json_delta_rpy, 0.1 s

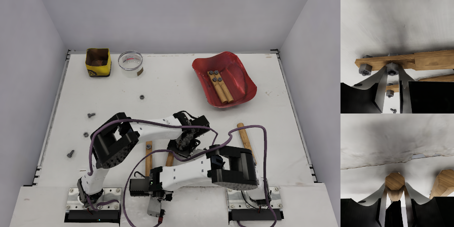R 94 28 21, 28 -6 -96, 21 98 0, 27. L 196 0 35, 2 -2 -100, -92 40 -3, 19. Camera -164 18 978, 49 0 -87, -1 -100 0

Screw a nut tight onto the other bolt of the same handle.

{"right": {"position": {"x": -0.4, "y": 0.0, "z": 0.2}, "grip": 0.00}, "left": {"position": {"x": -0.5, "y": -0.4, "z": -0.1}, "rotation": {"roll": 0.1, "pitch": 0.0, "yaw": -6.8}, "grip": 0.00}}
